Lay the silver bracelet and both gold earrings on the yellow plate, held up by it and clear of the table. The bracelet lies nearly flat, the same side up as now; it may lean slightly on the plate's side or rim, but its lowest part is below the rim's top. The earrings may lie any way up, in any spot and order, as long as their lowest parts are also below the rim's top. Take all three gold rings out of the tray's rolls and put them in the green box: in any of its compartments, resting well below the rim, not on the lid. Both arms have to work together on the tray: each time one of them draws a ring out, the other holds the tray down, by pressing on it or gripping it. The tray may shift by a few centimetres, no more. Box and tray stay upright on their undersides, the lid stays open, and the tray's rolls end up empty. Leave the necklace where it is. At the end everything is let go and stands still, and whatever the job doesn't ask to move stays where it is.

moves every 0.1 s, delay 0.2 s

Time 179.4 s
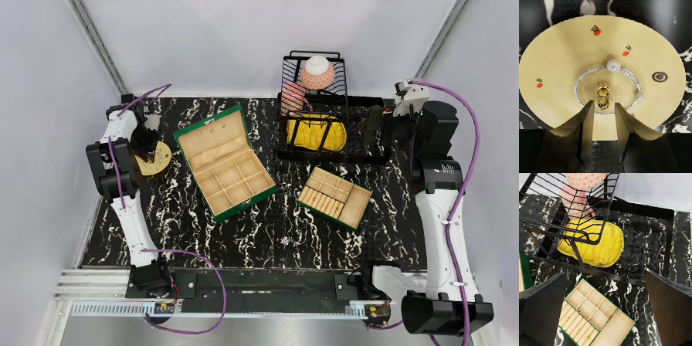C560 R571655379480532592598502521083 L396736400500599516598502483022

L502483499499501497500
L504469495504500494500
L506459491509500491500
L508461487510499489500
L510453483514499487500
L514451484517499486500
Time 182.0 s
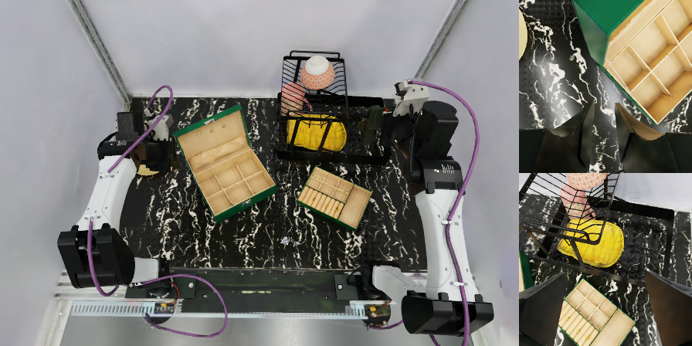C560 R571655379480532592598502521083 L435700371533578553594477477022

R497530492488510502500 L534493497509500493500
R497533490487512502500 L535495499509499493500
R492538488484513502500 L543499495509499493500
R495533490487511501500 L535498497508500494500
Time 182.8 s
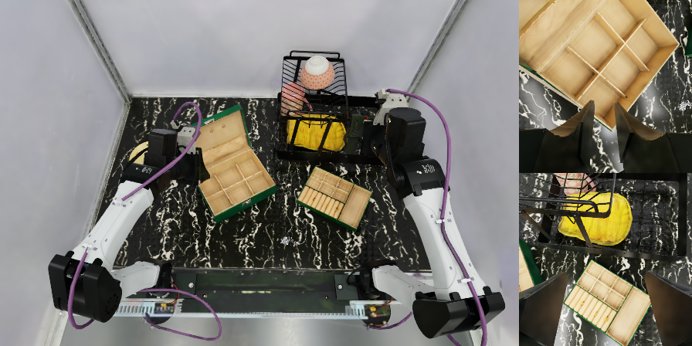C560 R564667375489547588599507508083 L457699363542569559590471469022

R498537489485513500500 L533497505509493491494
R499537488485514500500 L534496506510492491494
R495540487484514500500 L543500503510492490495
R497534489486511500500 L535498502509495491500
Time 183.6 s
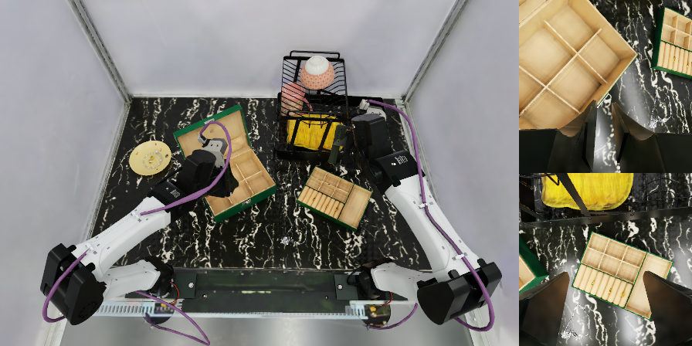C560 R558683371501566575599511489074 L480701358546558567588466469016

R497538485485511498484 L534502506508492491494
R497537485485512498484 L535501508509492490494
R494541483483512498488 L543504506510492489500
R497535485486510498500 L535505503508494491500
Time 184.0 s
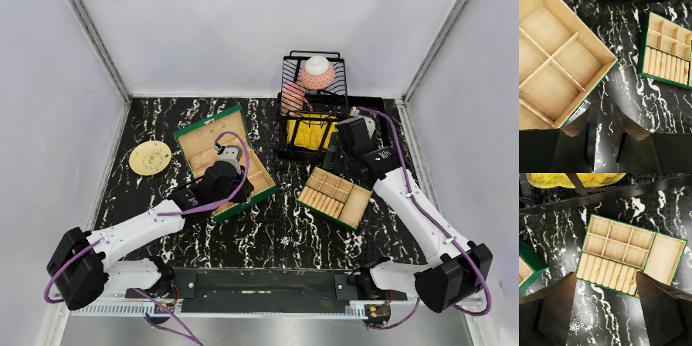C560 R553691368504575566597512481059 L491704357547553570588463469012

R497535484486511498481 L534503504508493490500
R496535483486511498481 L535500505509492488500
R493540482483512498486 L543502504509492487500
R497534483485510497500 L535501502507495489500
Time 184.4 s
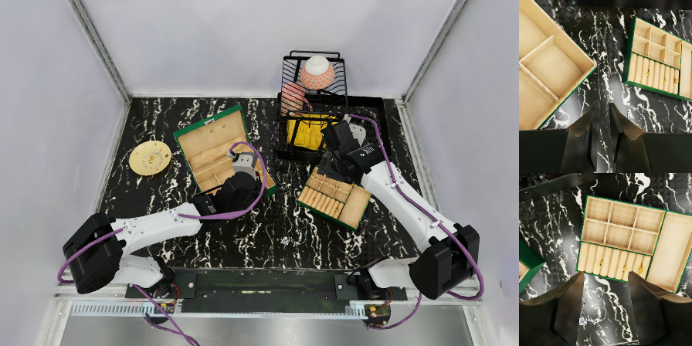C560 R550700366507582556595511472041 L502708356547548574587462470010

R497534484485510498487 L535497504508494488500
R494534485485510499487 L539489506510493486500
R490539485483510499490 L548490504511493485500
R492533485485508499500 L541489502509495487500
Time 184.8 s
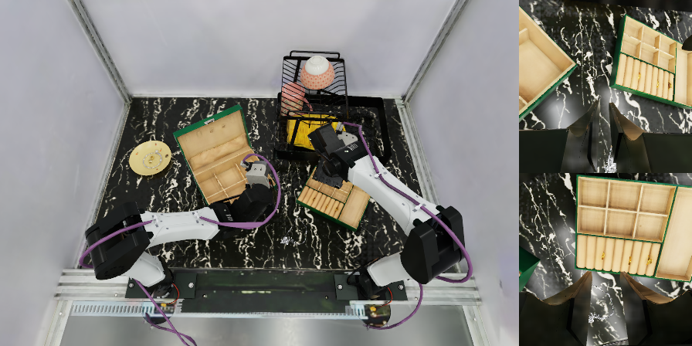C560 R546709364511588545593507463026 L511714355546544577587460471010

R495526487489506499500 L540487503509494486500
R497519491493505500500 L541484505509493485500
R498521493493504499500 L550487503510494484500
R499521493493503498500 L540491500508496487500
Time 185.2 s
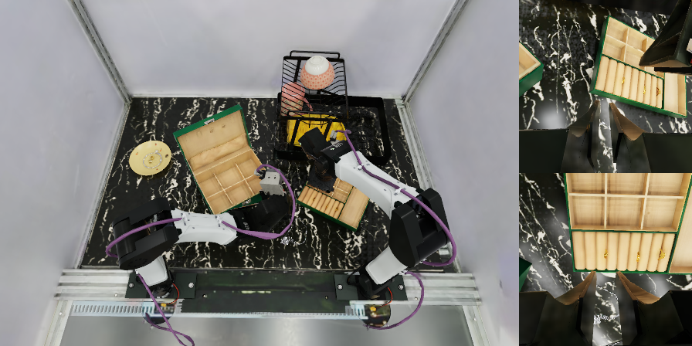C560 R543718363514593535590503456021 L522717354546537581586458471010

R501516492494502498500 L534494500507496488491
R502510491496501498500 L529492503506495488491
R503506491497501498500 L533492503506495487500
R503506491496501498500 L531496500505496489500
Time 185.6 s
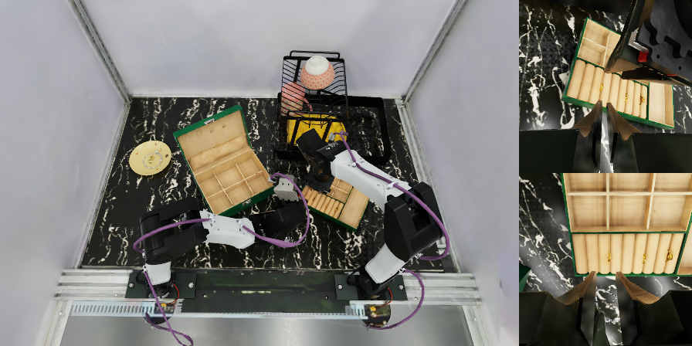C560 R542722364514594531589502454021 L533719353546530584584455470002

R504506491496501498500 L525497499504497490500
R504506491496500498500 L517493500504497491500
R504506491496500498500 L513493501503497491500
R504506491496500497500 L510495501503498492500
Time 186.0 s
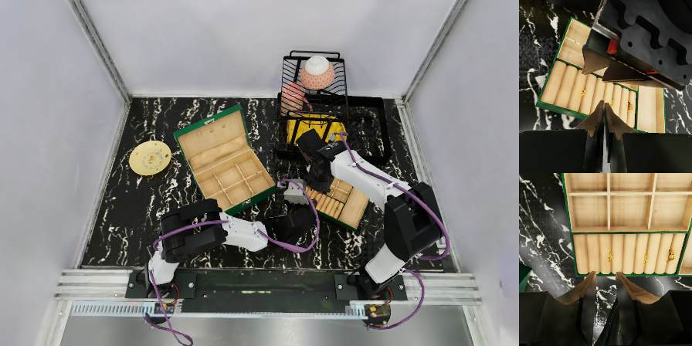C560 R542722364514594531588503453021 L541722353545525585583453470000

R504506491496500497500 L510498501502498493500
R504506491496500497500 L509501500502499494500
R505506491496500497500 L509500499502499494500
R505505491496500497500 L509500499502500494500
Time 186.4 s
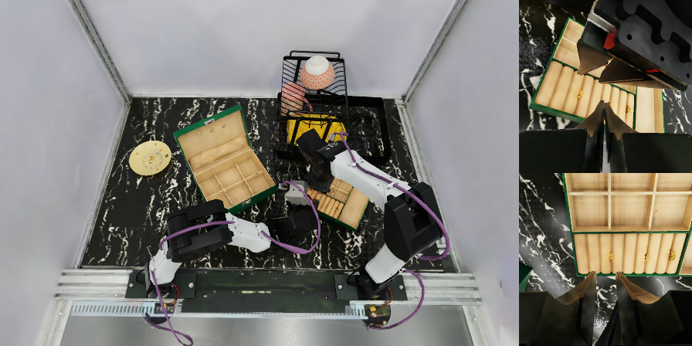C560 R542722364513594531588503454021 L542723353545524586582451471000

R505506491496500497500 L509498499502500494500
R505505491496500497500 L508496499501500494500
R505506491496500497500 L508493499501499494500
R505506491496500497500 L508492499501499494500
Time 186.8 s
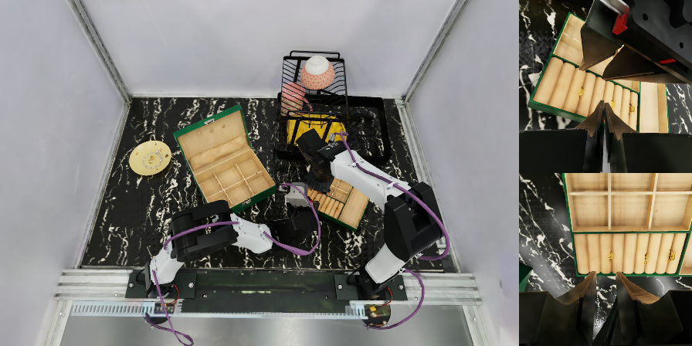C560 R542722364513594531588503454021 L543725353545523586582451471000

R505506491496500497500 L507492499502500495500
R505506491496500497500 L506494499501500495500
R504505491496500497500 L506495498501500495500
R504505491496500497500 L506495498501500495500
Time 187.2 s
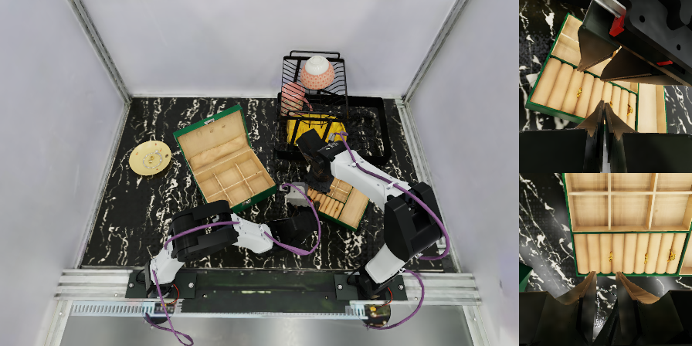C560 R542722364513594531588503454021 L543725354545523587582450471000

R504505491497500497500 L506495498501500496500
R504505491497500497500 L506495498501500496500
R504505492497500497500 L506495498501500496500
R504503493497501498500 L506495498501500496500
R504502494498501498500 L506495498501500496500
R504502494498501498500 L505495499501500496500
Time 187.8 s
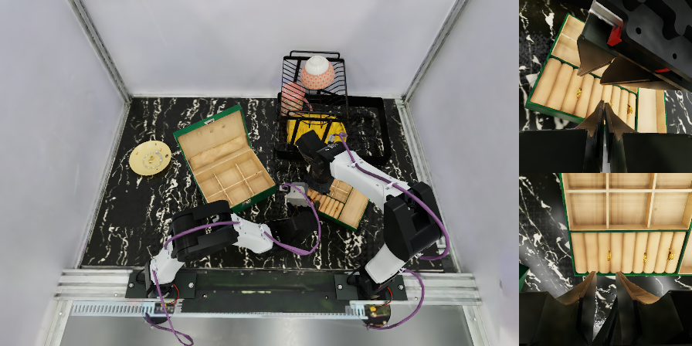C560 R542723363514594531589502454021 L543725354545523587582450471000

R504502494497501498500 L504496500501499496500
R504502494497501498500 L502497501501499497500
R504502494497500498500 L501497501
R504502494497500498500 L501498501
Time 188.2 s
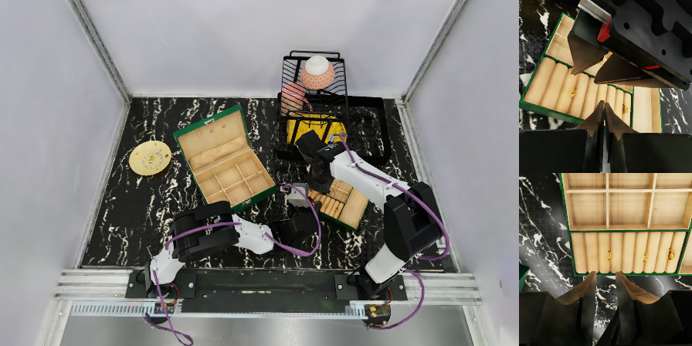C560 R542723363514594531589502454021 L545724353545521587581449470000

R504503494497500498500 L500498500
R504502494497500498500
R504502494497500498500
R504502494498500498500
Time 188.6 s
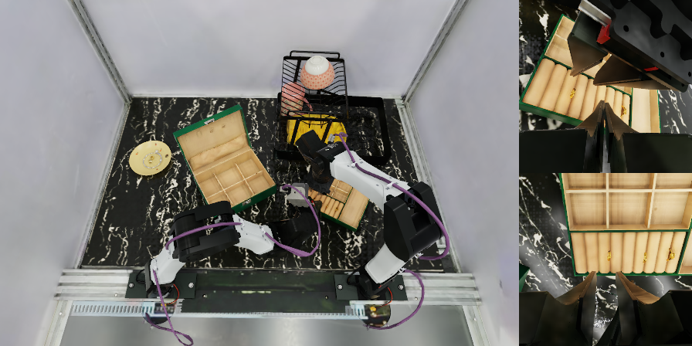C560 R542723363514594531589502454021 L545724353545520587580448470000

R504502494497500498500
R504502494497501498500
R504502494497501498500
R504503494497500498500
R504502494498500498500
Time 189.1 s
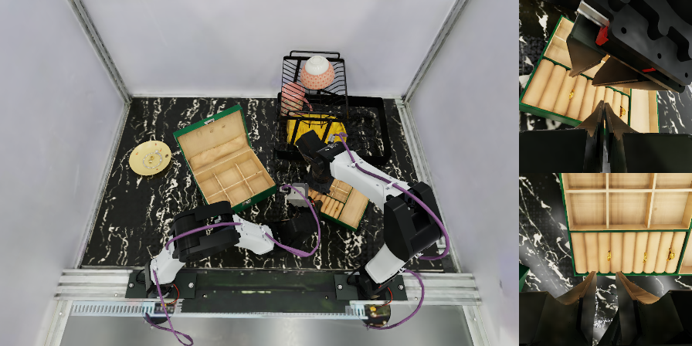C560 R542723363514594531589502454021 L545723353545520587580447470000

R504502494497500498500
R504508495497500498500 L500509501
R505513496497500498500 L499517501
R505513496498500498500 L499517501
R504515499 L498519501
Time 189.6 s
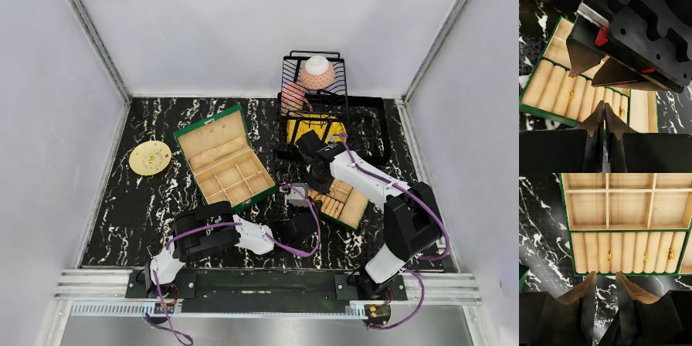C560 R542723363514594530589502454021 L545724353545519587579447470000

R503514501 L498515501
R503513503 L498513501
R503513502 L497514501
R503512502499499499500 L497513501
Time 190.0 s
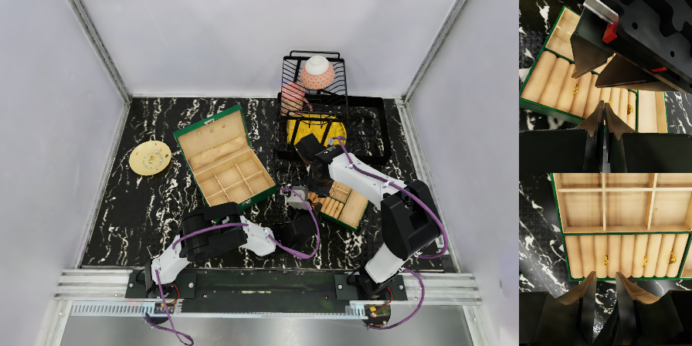C560 R542727362514595529589501454021 L545729353545519587580447470000

R503512502 L496512501
R504509501 L496510501
R504507500 L496511501
R504504500 L496513501
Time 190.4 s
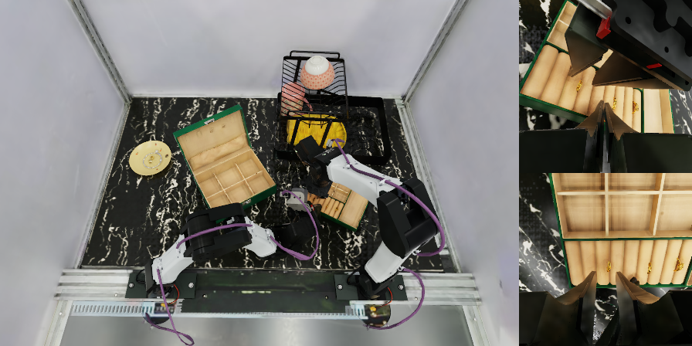C560 R542730363514594530589501454021 L546731353545519587579447470000

R504503500 L495515501
R505503499 L495515500499500503500
R505503498 L494515500499500504500
R505503498 L494515500499500505500
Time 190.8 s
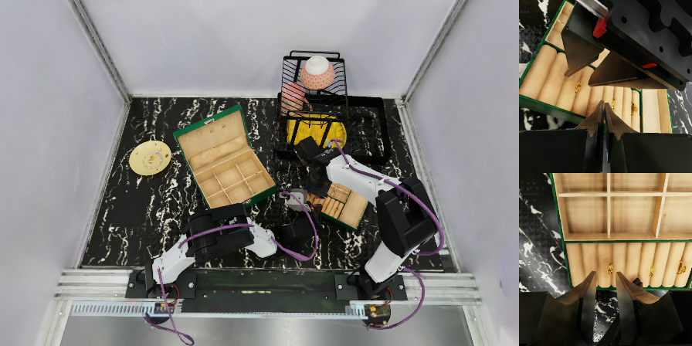C560 R542730363514594530589502454021 L546731354546517587578445470000

R505503498 L494515500499501506500
R505503499 L494515500498501506500
R505503498 L493515499498501506500
R505503498 L493515499498501506500
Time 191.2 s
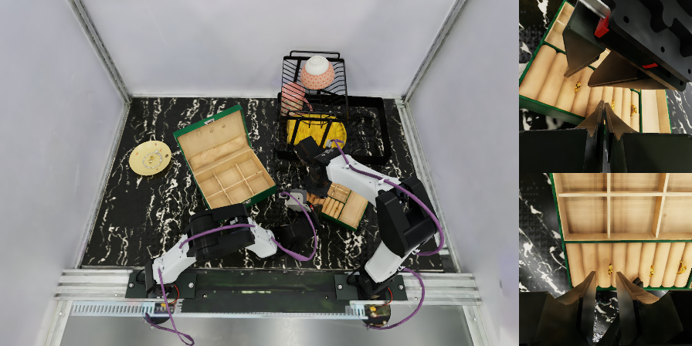C560 R542730363514594530589501454021 L546731354546516587577444470000

R505503499 L493515499498501506500
R504503499 L493515499498501506500
R504503499 L493515499498501506500
R504502499 L493515499498501506500
R504502499 L493515499498501506500
R504502499 L494515499498501506500
R504502499 L494514499498501506500
R504502499 L494514498499501506500
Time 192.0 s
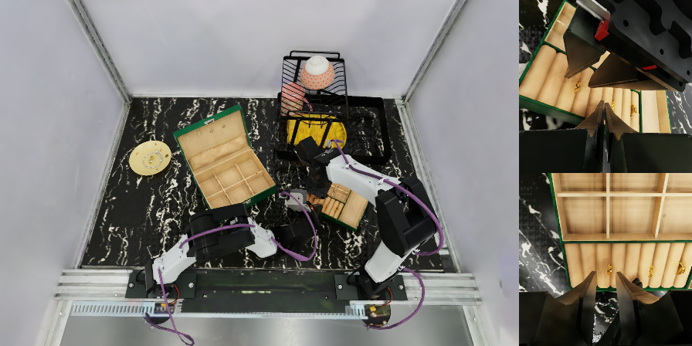C560 R542731363514594530589501454021 L546731354546516588577444470000

R504502499 L494514498499501506500
R504502499 L494514498499501506500
R503502499 L494514499499501506500
R502502498 L494514498499501506500
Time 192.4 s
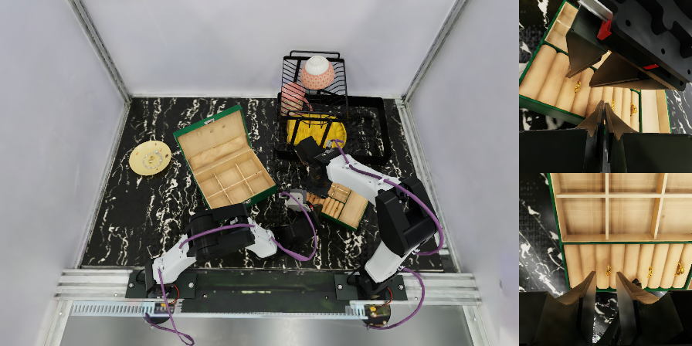C560 R543731363514594530589501454021 L546731354546516588577444470000

R501501499 L494514498499501506500
L494514498499501506500
L494514498499501506500
L494514498499501506500
L494514498499501506500
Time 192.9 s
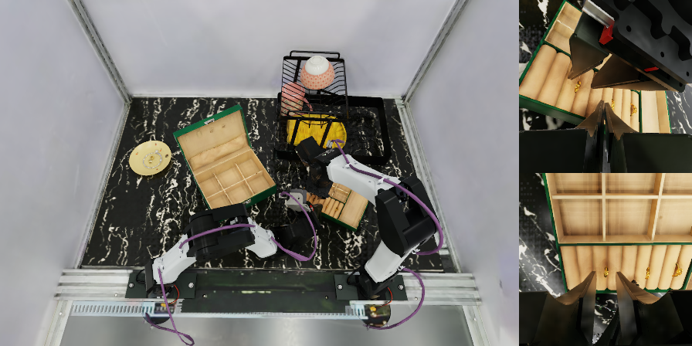C560 R543731363515595529589500454021 L546731354546516588577443470000

L494514498499501506500
L494514499499500506500
R500502498 L495514498499500506500
R499504498 L495514498499500506500
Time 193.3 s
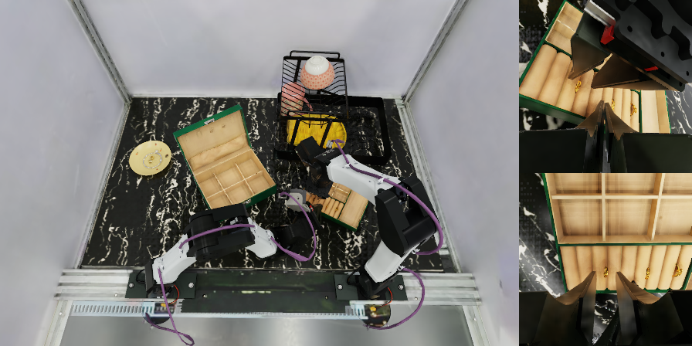C560 R543731363515595529589500454021 L546731354546516587577443470000

R499507498 L495514498499501506500
R498508499 L495514499498501506500
R498509500 L495514499498501506500
R498509501 L495514499499501506500
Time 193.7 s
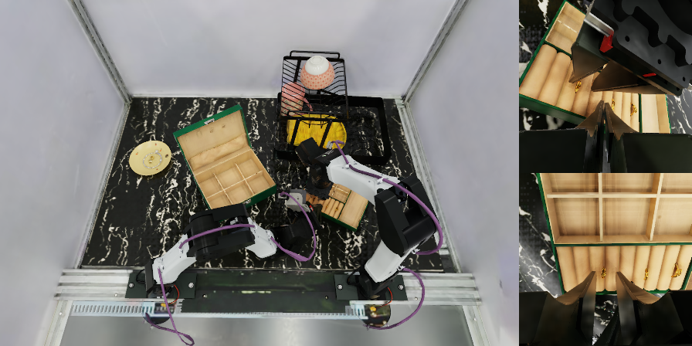C560 R544733362515595528589499454021 L546731354546516587577443470000

R497508501 L495514498499501506500
R497508501 L495514498499500506500
R497508501 L495514498499501506500
R498508501 L495514498499501506500
R498508501 L495514499499501506500
R498508501 L495514499499500506500
R498508501 L495514498499500506500
R497508501 L495514498499500506500
R497508501 L495514499499501506500
R498508501 L495514499499501506500
R498508501 L495514499499501506500
R497508501 L495513498499500506500
R497508501 L495514498499500506500
R498508501 L495514498499500506500
R498508501 L495514499499501506500
R497508501501499500479 L495514499499501506500
R497508501501499500479 L495514499499501506500
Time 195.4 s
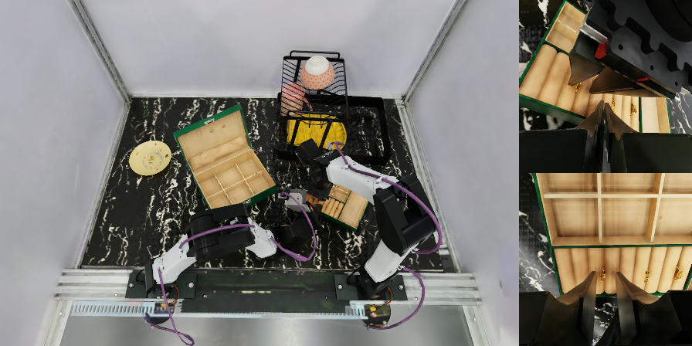C560 R544733362515595528589499454021 L546731354546516587577443470000

R499508500501500500486 L495514498499500506500
R497508501 L495514498499500506500
R498508500 L495514498499500506500
R498508500 L495513499499500506500
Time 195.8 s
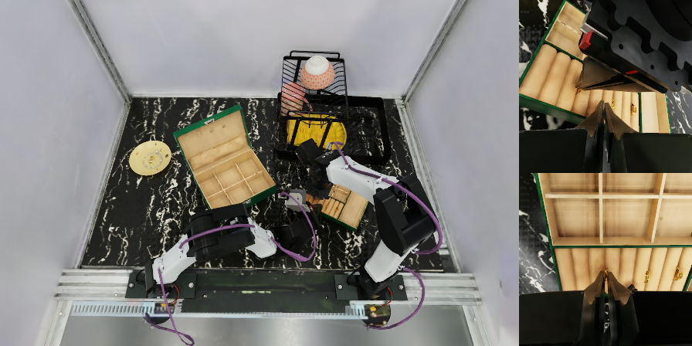C560 R544733362515595528589499455003 L546731354546516587577443470000

R498501500 L495513499499500506500
R498493500 L495513499499500506500
R498485500 L495512499499500506500
R498477500 L495512499499500506500
R497469501 L495512499499501506500
R497462502 L495513499499500506500
R496465502 L495514499498500507500
R496471502503500502497 L494516499498500508500
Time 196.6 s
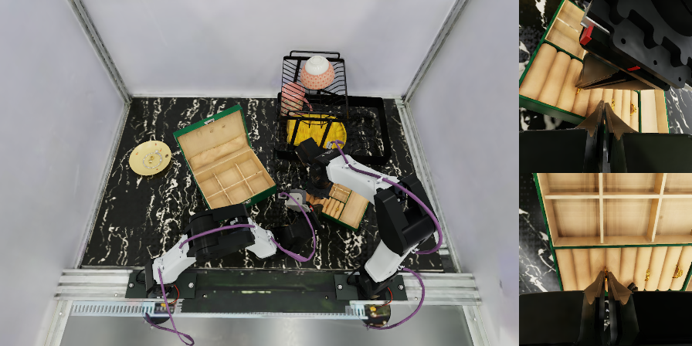C560 R544732362516595527589498455004 L547731353547515587576442470000

R497479501503500502497 L495512499499500506500
R498484500 L495512499499500506500
R497485501 L495512499499500506500
R497485502503500502497 L495512499499500506500
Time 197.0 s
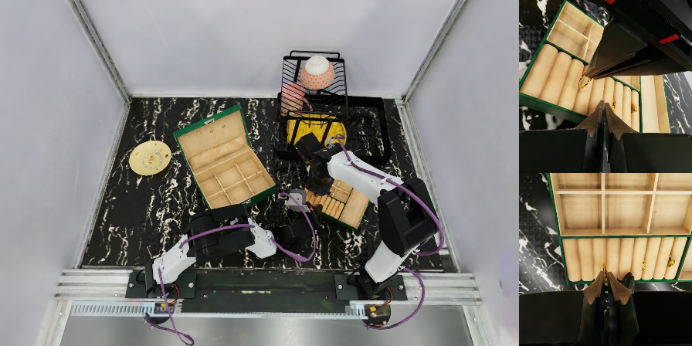C560 R544728362516595526589497455004 L546731353546516587576443470000

R496484503504500502497 L495512499499500506500
R496484503504500502497 L495512499499500506500
R496484503504500502497 L496512499499500506500
R496484503504500502497 L496512499499500506500
R496484503504500502497 L496512499499500506500
R496486503504500502497 L496512499499500506500
R497490502 L496512499499501506500
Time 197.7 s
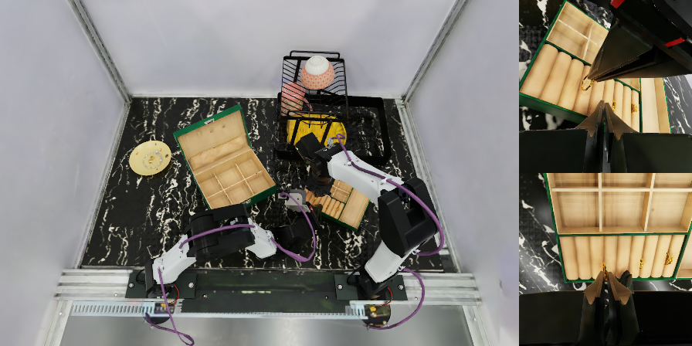C560 R544727362516595526589497455004 L546731353546516587576443470000

R499496501 L496512499499501506500
L496512499499500506500
L495511500499500506500
L495511500499500506500
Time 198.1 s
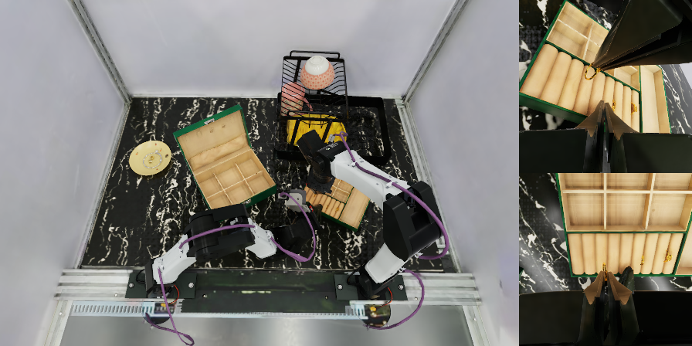C560 R543723363514595529589500455004 L546731353546516587576443470000

L496512499499500506500
R502489496 L497508499499500504500
R505478492 L499505500500500503500
R500465494504501497497 L499505500
R493457498508502495497 L499505500
R489461501510502493497 L499505500
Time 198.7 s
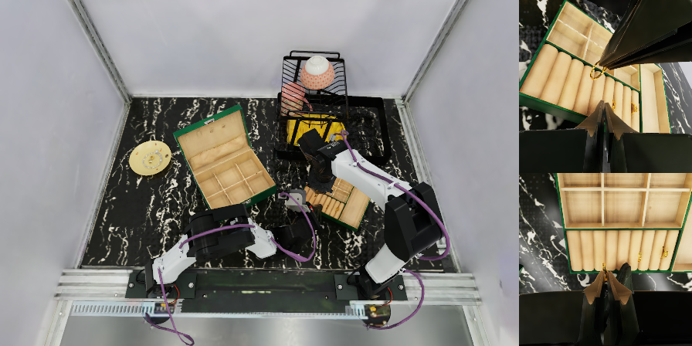C560 R544720362514595529589500455004 L546731353546516587576443470000

R485467504511503490497 L499505500
R484472506512504488497 L499505500
R485475510513505488497 L499505500
R478488511510504489497 L499505500
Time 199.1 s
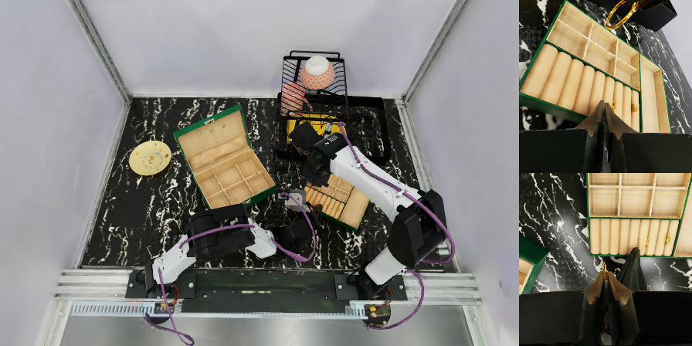C560 R537707363515591539590504456004 L546731353546516587576443470000

R474500511507503489497 L499505500
R472505511506502490497 L499505499
R467511509503500492497 L499505500
R466516508501498494497 L499505500
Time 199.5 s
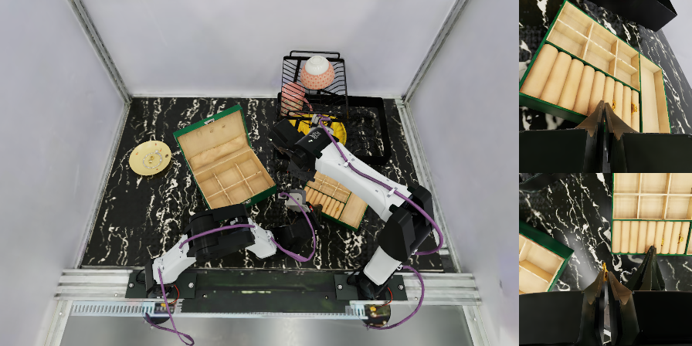C560 R527700366520585549590503457004 L546731353546516587576443470000

R465518508499497496497 L499505500
R464524507498495496497 L499505500
R463528505497494497497 L499505500
R462530504497494498497 L499505500
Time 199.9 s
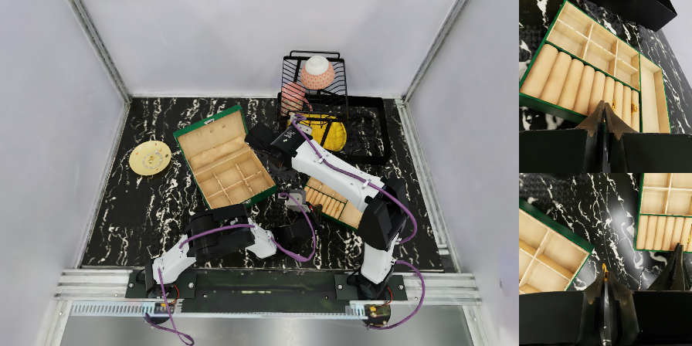C560 R515702368520584550592502460004 L546731353546516587576443470000

R464536505497495498497 L499505500
R465541507497496499497 L499505500
R467543508498496500497 L499505500
R474545509499497501497 L499505500
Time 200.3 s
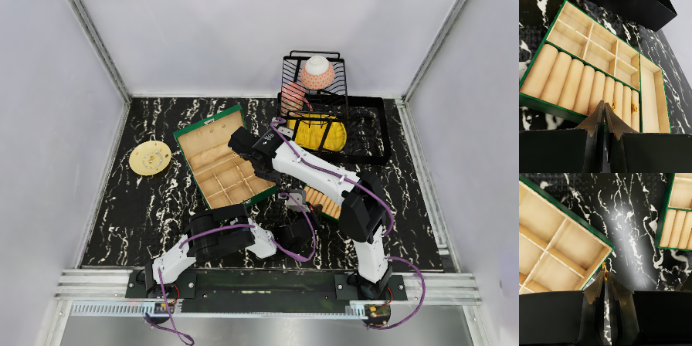C560 R506709369519585549594499465004 L546731353546516587576443470000

R480542509 L499505499
R485539508 L499505500
R491539506 L499505500
R494539504 L499505500
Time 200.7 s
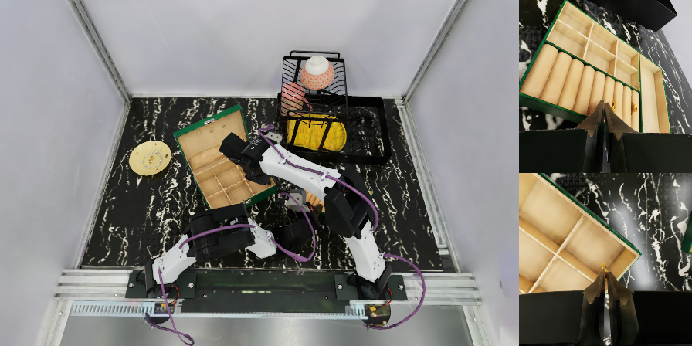C560 R499718372517585549594500467004 L546731353546516587576443470000

R496533502498499497497 L499505499
R498530501498499497497 L499505499
R500528500498499497497 L499505500
R500528500498499498497 L499505500
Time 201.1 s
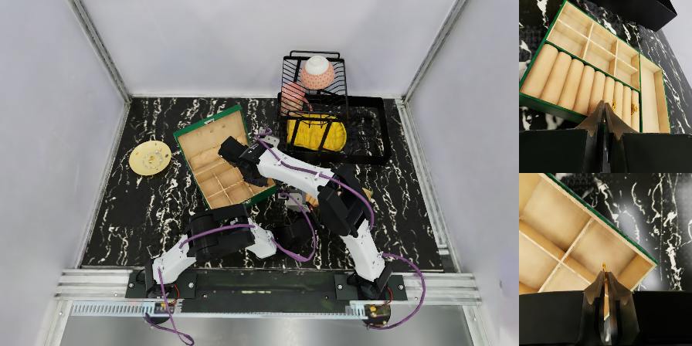C560 R497724373516585550594501467004 L546731353546516587576443470000

R501529499498499497497 L499505500
R502530499498499497497 L499505500
R502530499498499497497 L499505500
R503527499498499497497 L499505500
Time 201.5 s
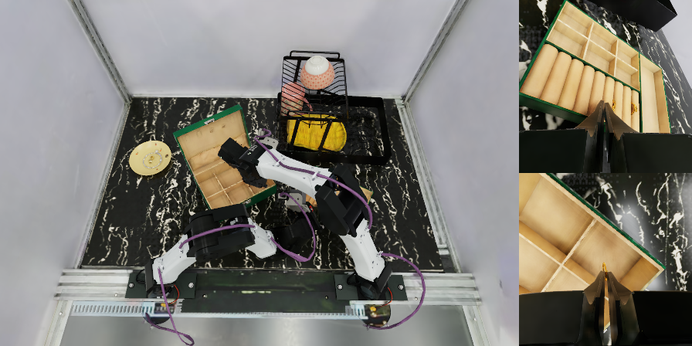C560 R496726374516585550594502467004 L546731353546516587576443470000

R502524498498499497497 L499505499
R502522498498499497497 L499505500
R503521497497498496497 L499505500
R504521497497499496497 L499505500
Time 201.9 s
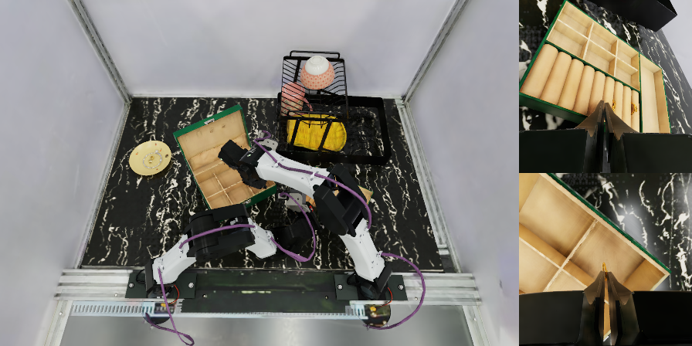C560 R496728374515585550594503467004 L546731353546516587576443470000

R504521497497499496497 L499505499
R504521497497499496497 L499505500
R504520497497499496497 L499505500
R504520497497499496497 L499505500
